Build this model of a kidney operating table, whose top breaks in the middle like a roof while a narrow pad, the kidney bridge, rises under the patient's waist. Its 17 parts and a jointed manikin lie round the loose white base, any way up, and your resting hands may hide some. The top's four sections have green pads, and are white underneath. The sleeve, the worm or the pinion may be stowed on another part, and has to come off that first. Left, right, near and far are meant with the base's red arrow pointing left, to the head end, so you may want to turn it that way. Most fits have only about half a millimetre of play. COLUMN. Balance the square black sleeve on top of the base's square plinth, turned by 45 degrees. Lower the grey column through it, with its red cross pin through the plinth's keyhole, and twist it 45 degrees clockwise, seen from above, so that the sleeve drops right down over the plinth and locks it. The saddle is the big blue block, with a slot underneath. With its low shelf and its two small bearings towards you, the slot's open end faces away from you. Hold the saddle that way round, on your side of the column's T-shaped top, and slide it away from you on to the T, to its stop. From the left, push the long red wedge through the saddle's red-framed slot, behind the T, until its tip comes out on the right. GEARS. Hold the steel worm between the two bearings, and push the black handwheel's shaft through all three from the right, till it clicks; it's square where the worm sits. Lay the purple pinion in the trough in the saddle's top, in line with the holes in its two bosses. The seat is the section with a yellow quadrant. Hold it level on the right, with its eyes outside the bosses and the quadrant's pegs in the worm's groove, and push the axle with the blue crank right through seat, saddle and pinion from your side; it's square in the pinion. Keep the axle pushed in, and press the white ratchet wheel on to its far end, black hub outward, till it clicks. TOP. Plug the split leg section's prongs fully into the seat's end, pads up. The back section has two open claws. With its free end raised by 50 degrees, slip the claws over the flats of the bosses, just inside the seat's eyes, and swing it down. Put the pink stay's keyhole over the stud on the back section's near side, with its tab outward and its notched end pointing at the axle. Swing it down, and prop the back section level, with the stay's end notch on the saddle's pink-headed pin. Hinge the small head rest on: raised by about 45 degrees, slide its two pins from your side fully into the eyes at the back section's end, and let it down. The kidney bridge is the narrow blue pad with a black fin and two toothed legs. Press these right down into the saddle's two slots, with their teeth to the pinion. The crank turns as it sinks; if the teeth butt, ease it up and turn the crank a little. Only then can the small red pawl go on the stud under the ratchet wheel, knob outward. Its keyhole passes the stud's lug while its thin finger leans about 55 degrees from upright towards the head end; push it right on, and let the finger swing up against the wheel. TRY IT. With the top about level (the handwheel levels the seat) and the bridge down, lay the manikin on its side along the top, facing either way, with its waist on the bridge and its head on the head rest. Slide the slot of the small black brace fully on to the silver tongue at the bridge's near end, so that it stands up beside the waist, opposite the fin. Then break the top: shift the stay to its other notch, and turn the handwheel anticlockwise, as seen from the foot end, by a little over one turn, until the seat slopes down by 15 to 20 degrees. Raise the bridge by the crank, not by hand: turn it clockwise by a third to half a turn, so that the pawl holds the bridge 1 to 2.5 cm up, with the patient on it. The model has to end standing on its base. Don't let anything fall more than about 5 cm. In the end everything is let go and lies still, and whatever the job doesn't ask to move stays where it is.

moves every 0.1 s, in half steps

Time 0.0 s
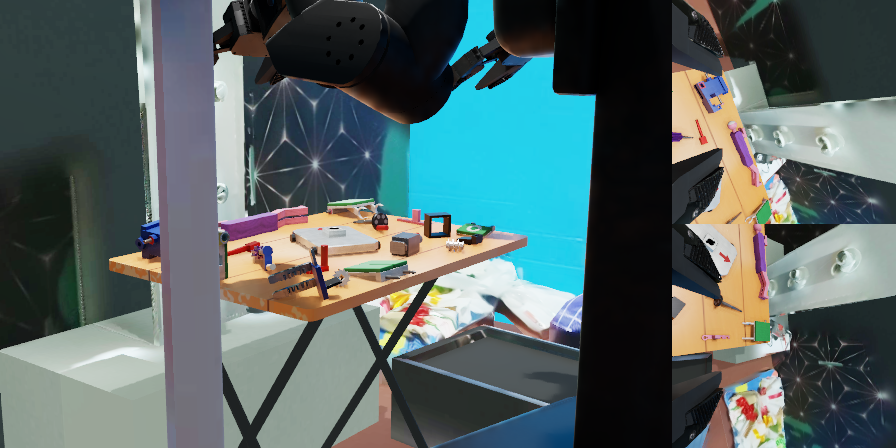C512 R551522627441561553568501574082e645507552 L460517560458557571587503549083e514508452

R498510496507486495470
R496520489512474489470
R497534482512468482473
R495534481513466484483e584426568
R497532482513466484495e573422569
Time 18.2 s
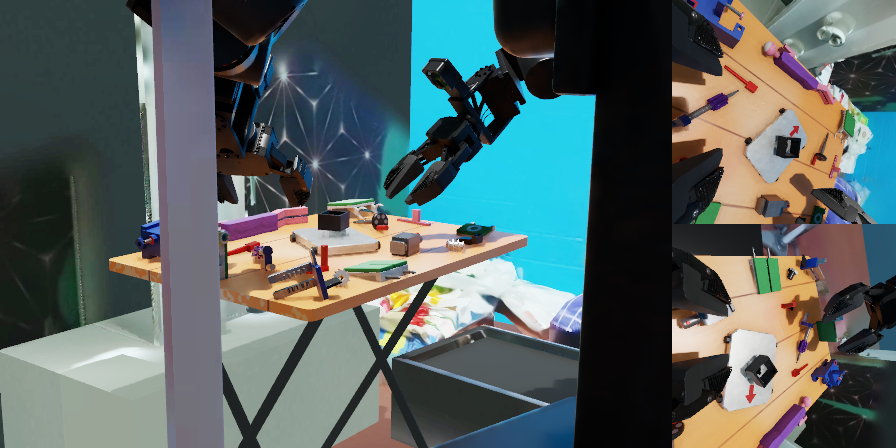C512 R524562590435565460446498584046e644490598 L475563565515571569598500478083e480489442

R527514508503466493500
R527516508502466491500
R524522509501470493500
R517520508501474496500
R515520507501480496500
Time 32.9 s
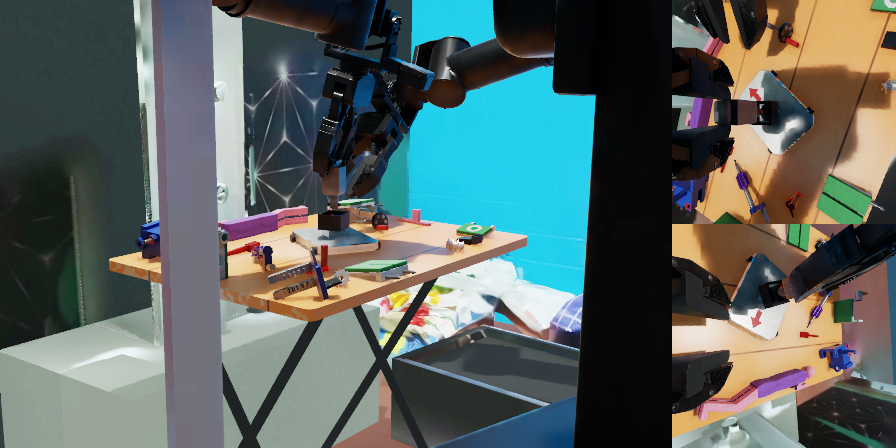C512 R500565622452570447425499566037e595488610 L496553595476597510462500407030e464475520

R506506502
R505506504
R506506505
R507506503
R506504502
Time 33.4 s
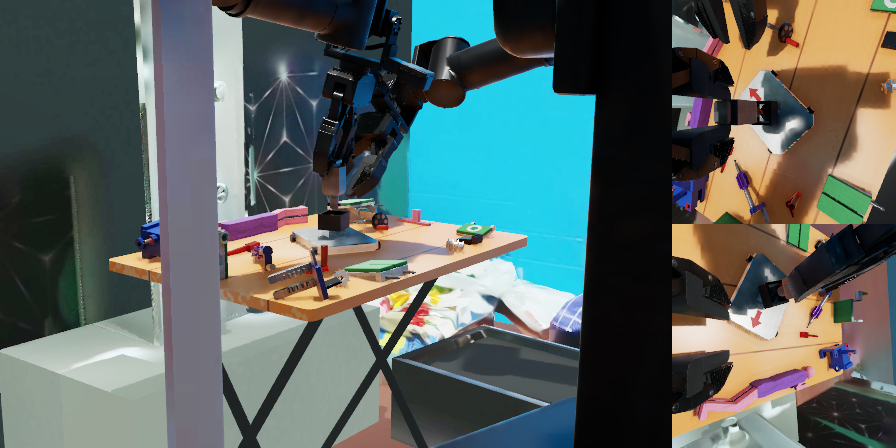C512 R500565622452570447425499566037e595488610 L496553595476597510462500407030e464475520

R505504504
R505506504
R506506505
R507506503
R506506502
R505506504
R506506505
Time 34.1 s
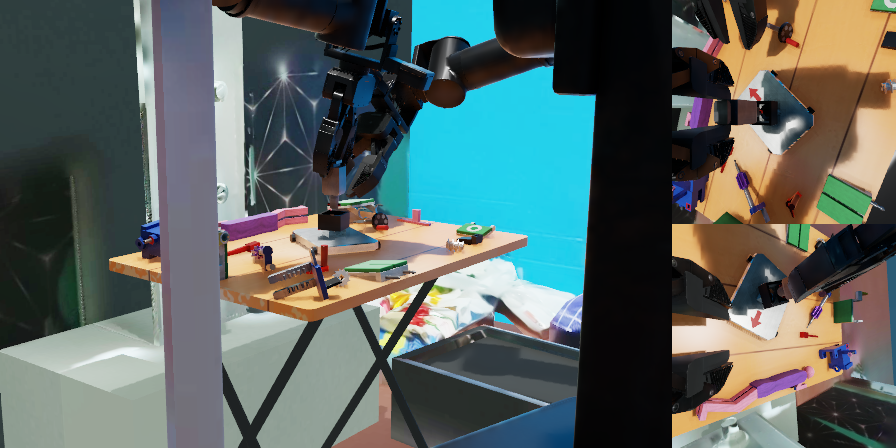C512 R500565622452570447425499566037e595488610 L496553595476597510462500407030e464475520

R506506505
R505504504
R505504504
R505504504
R506504505
R506504505
R505504504
R505504504
R505504504
R503504503 L500510500
R503504503 L500518500
R503504503 L500522497
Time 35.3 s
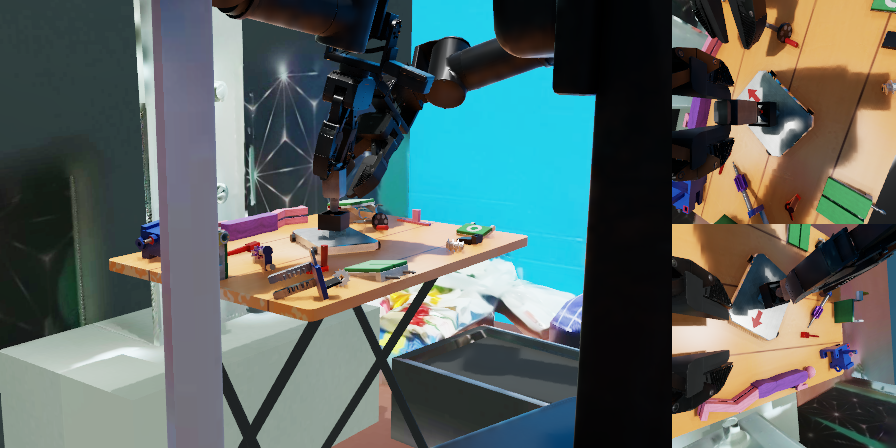C512 R500565622452570447425499566037e595488610 L496555595477597510462500407030e465475520

R503504503 L498516496
R503502503 L500512497500500503490
R503502503 L498514499e499492507
R503502503 L500518497e499492507
R503502503 L496514499
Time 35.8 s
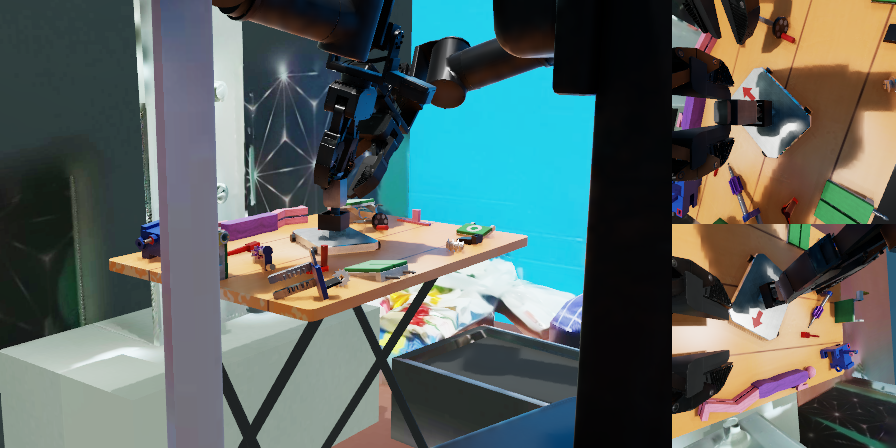C512 R500565622452570447425500567037e595488610 L497558595476596510462500407030e465475521

R503502503 L496512499
R503502503 L498508499
R503502503 L500506497
L500504497
L500504497
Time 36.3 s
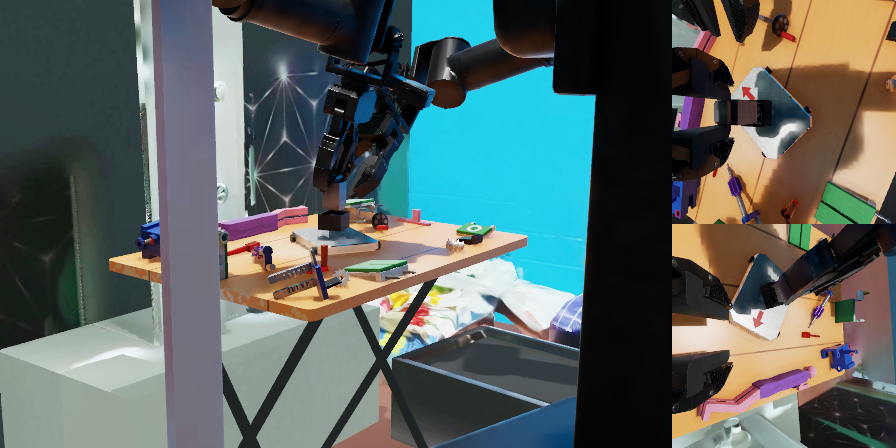C512 R501566623453570447425500567037e595488610 L496559595476596510462500407030e465475521

hold
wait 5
L499504502
L499510502
L500512500
L501514498
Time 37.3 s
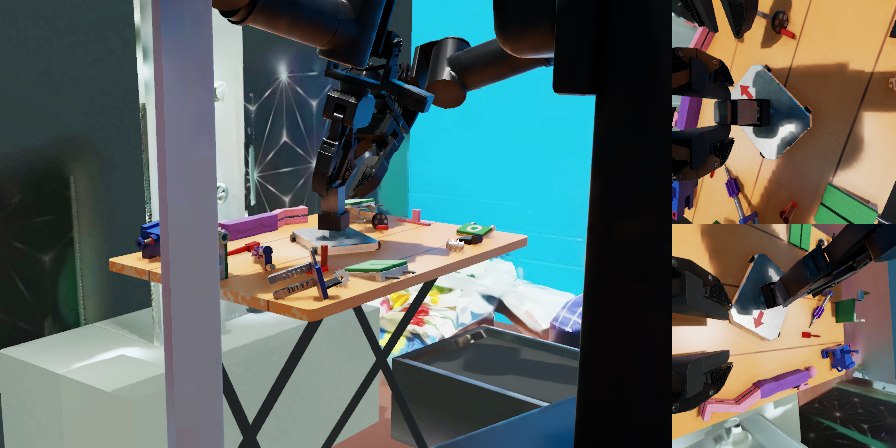C512 R501566623453570447425500567037e595488610 L496561595475596510463500407030e466476521

L503510500
L503510500
L500512500
L500510500
L500510500
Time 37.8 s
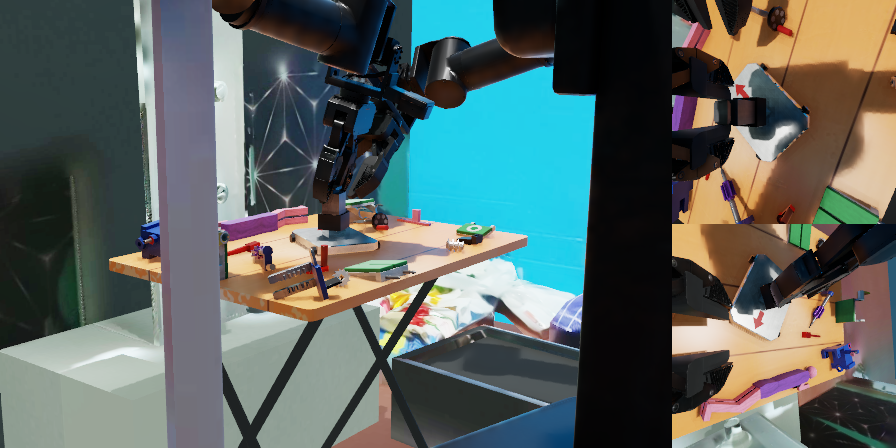C512 R501566623453570447425500567037e595488610 L496564595476596510463500407030e466477521

L500512500
L501512498
L501512498
L501512498
L501510498
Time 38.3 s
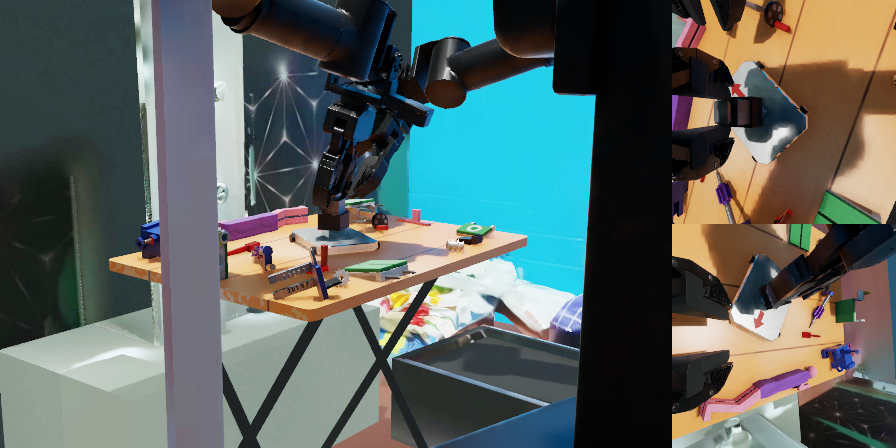C512 R501566623453570447425500567037e595488610 L496567595476596510463500407030e467478521

L500506500
L502502501
hold
L500500500
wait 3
L502500501500516500490
L500500503502530501490
